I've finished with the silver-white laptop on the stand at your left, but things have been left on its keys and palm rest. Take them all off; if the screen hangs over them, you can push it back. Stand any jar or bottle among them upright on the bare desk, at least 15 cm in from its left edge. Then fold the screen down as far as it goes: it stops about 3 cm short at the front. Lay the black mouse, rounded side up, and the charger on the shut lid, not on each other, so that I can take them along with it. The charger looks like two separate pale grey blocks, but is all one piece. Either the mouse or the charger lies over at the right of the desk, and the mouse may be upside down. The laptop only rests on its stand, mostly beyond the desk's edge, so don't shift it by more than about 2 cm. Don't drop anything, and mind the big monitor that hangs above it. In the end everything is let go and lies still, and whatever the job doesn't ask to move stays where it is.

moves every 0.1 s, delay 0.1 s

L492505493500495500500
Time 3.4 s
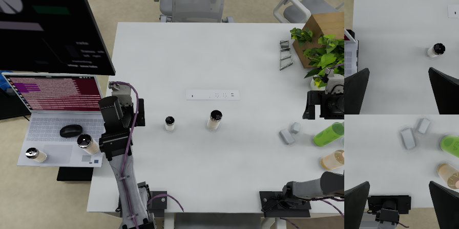C562 R636690350502589545600498500087 L458688352503555583600498498087

L483509486499490500500
L474512479500484499500
L469512475501481499500
L476509481501485500500
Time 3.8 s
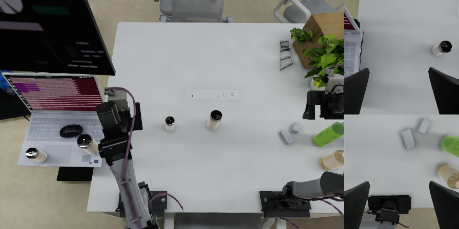C562 R636690350502589545600498500087 L453692347495557582600497508087

L476509482500485500500
L472511480500483500500
L476510482501485500500
L476509481501485500500
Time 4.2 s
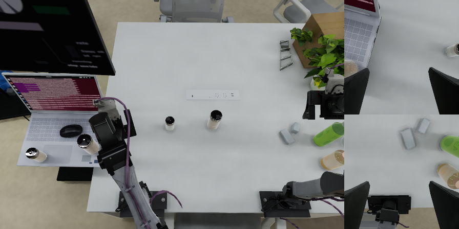C562 R636690350502589545600498500087 L446696340483558580597496524087

L473510480501484500500
L476508484501486500500
L476508483501486501500
L474509481501485501500
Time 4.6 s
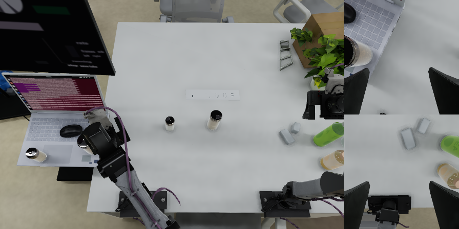C562 R636690350502589545600498500087 L437701332468559574591496542087

L477508483501487501500
L480507485501488501500
L482505487501490501500
L482505487501490501500
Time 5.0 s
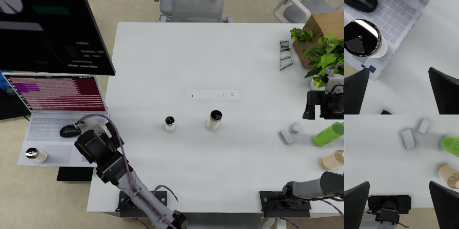C562 R636690350502589545600498500087 L430705326457559568583496556087

L484504489501491501500
L489502492502494501500
L491500494502495502500
L492499495502496502500
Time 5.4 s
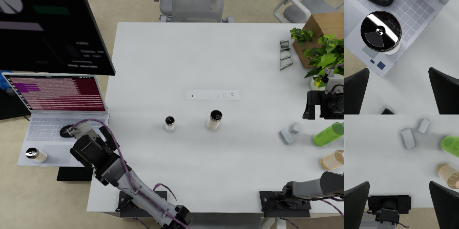C562 R636690350502589545600498500087 L426707323452560563577496563087

L493500496501497502500
L492500495501496501500
L492500495501496501500
L491500496501496502500
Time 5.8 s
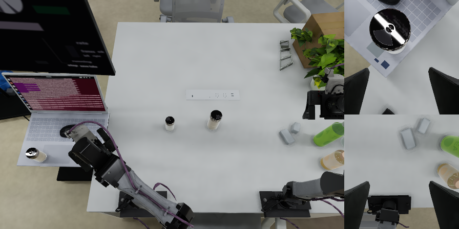C562 R636690350502589545600498500087 L424708320448560561574496567087

L494499498501498502500
L496498499
L497497499
L497497500
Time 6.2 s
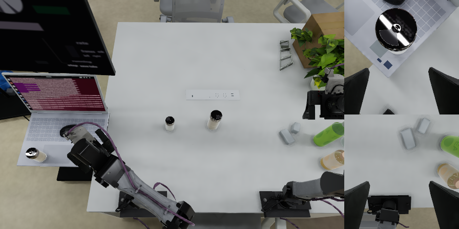C562 R636690350502589545600498500087 L423709320447560560573496569087

L497497500
L498498500
hold
hold
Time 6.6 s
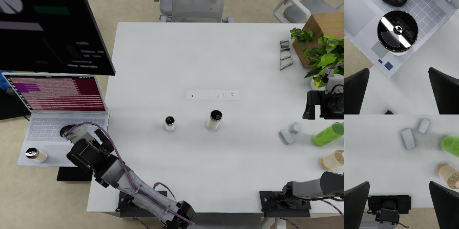C562 R636690350502589545600498500087 L422709320446559560572496569087

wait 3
L494506506
L488512512
L486519516
L486524517
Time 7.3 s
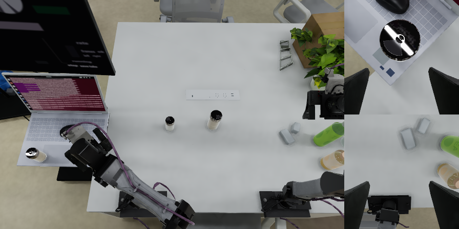C562 R636690350502589545600498500087 L419709322444556561572497569087

L486523518499499498500
L486522518
L487523517
L488524516
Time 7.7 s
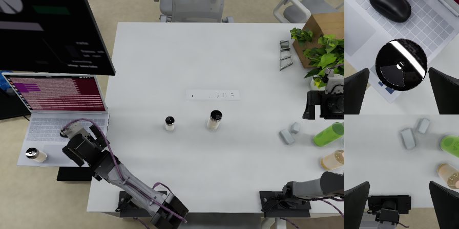C562 R636690350502589545600498500087 L414715327444556561573497568087

L494518510499499498485
L500510505499499498485
L502503502500499499491
L502501503
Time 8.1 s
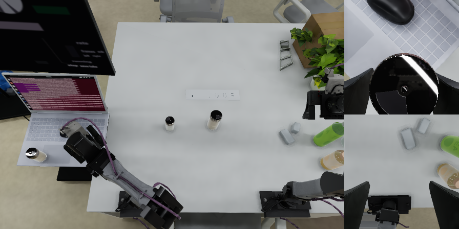C562 R636690350502589545600498500087 L410721331445558560572497569073

L502501503
L502501503
L501501502500500499460
L501501501500500499460
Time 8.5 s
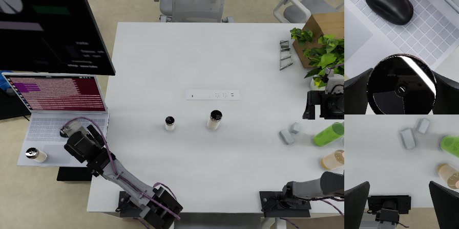C562 R636690350502589545600498500087 L410721331445558560572497569073

L500501500499500499460
L499501499499500500460
L499501499499500500460
L499490499
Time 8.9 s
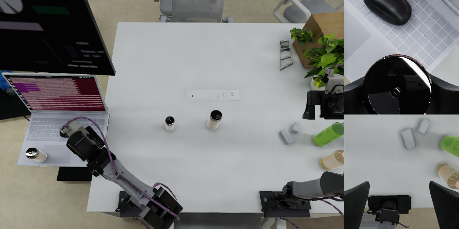C562 R636690350502589545600498500087 L411721332445558561572496569055

L499480499
L499467499
L497454502502500503490
L494447505504500506490
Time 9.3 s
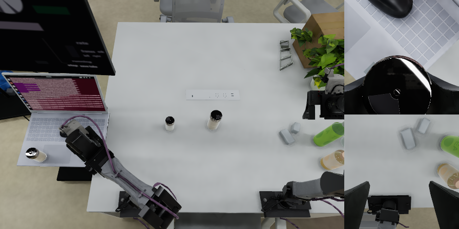C562 R636690350502589545600498500087 L412721330449564557571495570055

L492444507506501507490
L495457506506501506490
L496470506505501506490
L497477504505501505490
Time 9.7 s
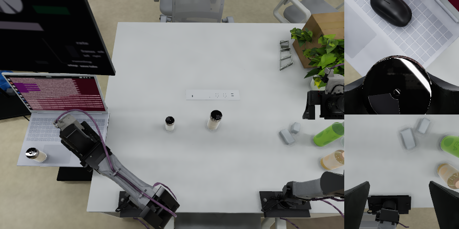C562 R636690350502589545600498500087 L411712330447563557571496570055

L498478504504501505490
L498478504505502505490
L498478504505502505490
L499480504504501504490
L499484503503501503490
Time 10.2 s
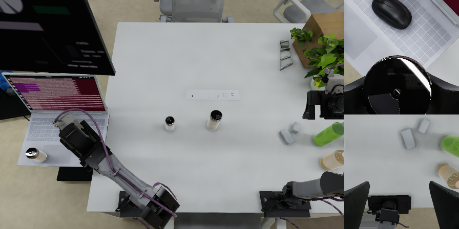C562 R636690350502589545600498500087 L410710331446561557571497570055

L500490502502501502490
L502495501
L502498501
L502499501
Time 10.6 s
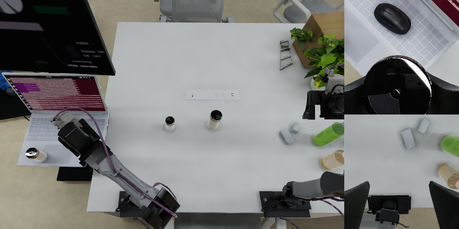C562 R636690350502589545600498500087 L410706331444559559571497570055

hold
hold
L510502511
L520504521
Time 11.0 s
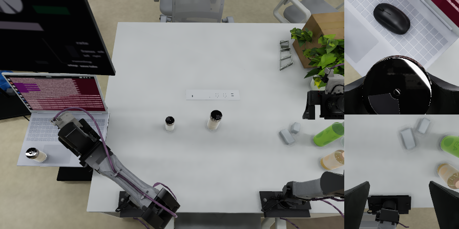C562 R636690350502589545600498500087 L411706332445559559572497569055

L526506527
L523509525499495499490
L512511515498492499490
L510514514498490499490
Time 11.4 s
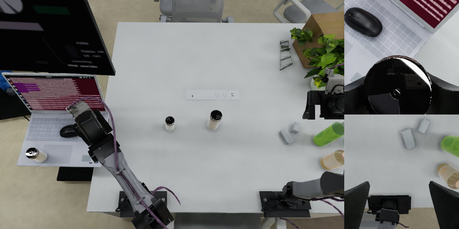C562 R636690350502589545600498500087 L421706342450558565578497563055

L512517519497490500490
L513517519497491500490
L512521519497490499490
L512521520497490500490
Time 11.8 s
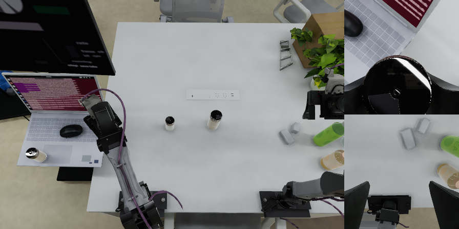C562 R636690350502589545600498500087 L429708349451559564578497562055

L514521521498491500490
L515523521498491501490
L514523522498490501490
L513526521498490502490
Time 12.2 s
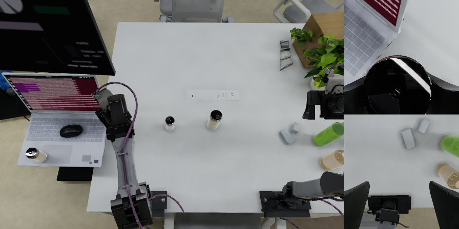C562 R636690350502589545600498500087 L437712358451561563578497563055

L513527521498490502490
L513526522499491502490
L512527520498491502490
L512527521499491502490
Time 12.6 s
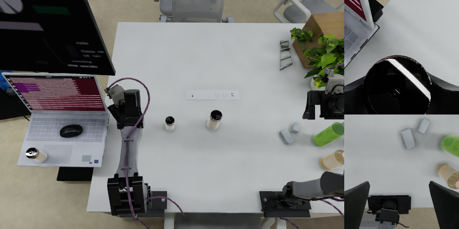C562 R636690350502589545600498500087 L446721368451563561577498564055

L512526523500492503490
L512524523501492503490
L510529520500492503490
L508532518500492503490
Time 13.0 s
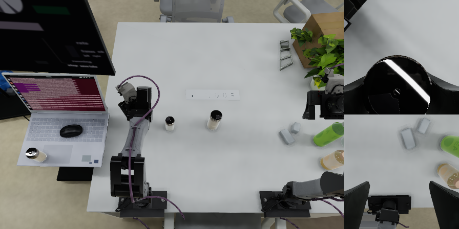C562 R636690350502589545600498500087 L453729375452564560577499564055

L503527512500492504490
L499530506500493504490
L496533504500493504490
L493535498498493505490
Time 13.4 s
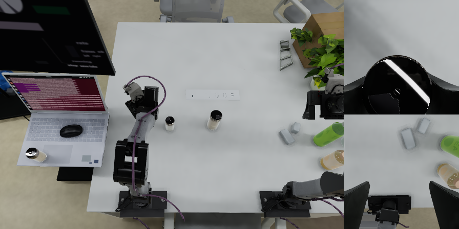C562 R636690350502589545600498500087 L458737382451564560576497565055

L491539488495494505490
L490534484494494505490
L489528485495494505490
L489526486496495505490
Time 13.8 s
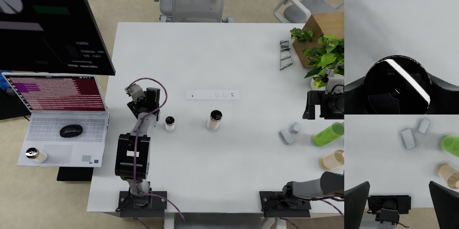C562 R636690350502589545600498500087 L459743385451562561575495566055

L490527485495495505490
L489525484494495505525
L489522484494495505525
L490519485495495505522
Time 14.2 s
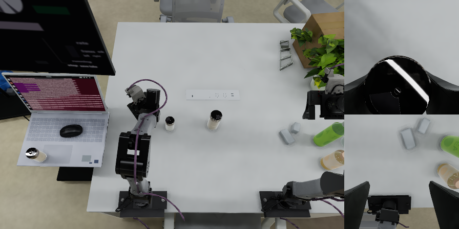C562 R636690350502589545600498500087 L459745385450562561575495566068

L490521483494495504500
L491521484494496504500
L491522484494496504500
L493520485494496503500
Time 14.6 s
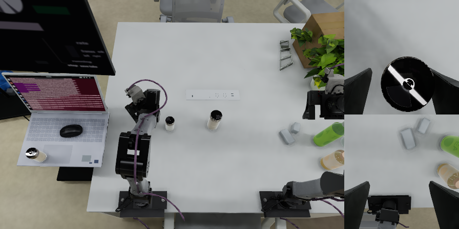C562 R636690350502589545600498500087 L458745385449561560574496567079

L501505483495497502500
L509489480497498502500
L515473480
L517457483504499500500
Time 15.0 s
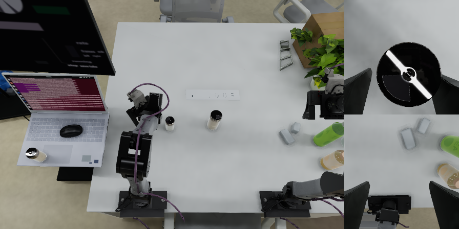C562 R636690350502589545600498500087 L459748378446564554573505568079

L515447488506499499500
L514441496508499498500
L510439504510498498500
L506442507509498498500
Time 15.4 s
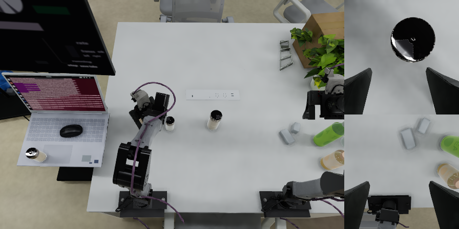C562 R636690350502589545600498500087 L463739371445565552573508568079

L503458507508499498500
L502472507507499498500
L502482504505500498500
L502483504504500498500
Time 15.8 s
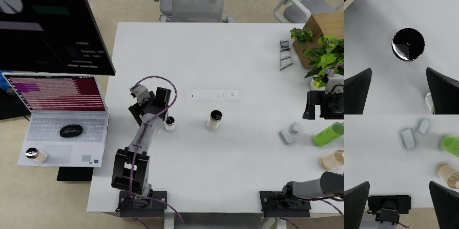C562 R636690350502589545600498500087 L464729372444563554572505569079

L502483504504500498500
L503483505505500498500
L502487504504501498500
L502491502
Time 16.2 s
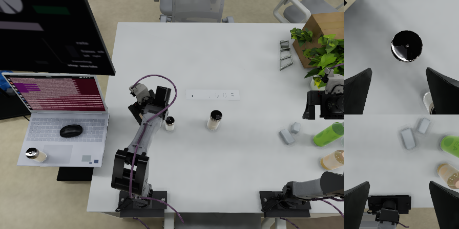C562 R636690350502589545600498500087 L465727372444563554572503570079

L501496501
hold
hold
hold
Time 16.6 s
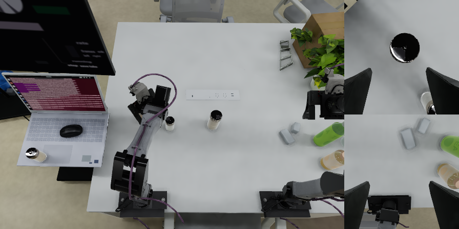C562 R636690350502589545600498500087 L465724373445562556572501570079

hold
hold
hold
hold
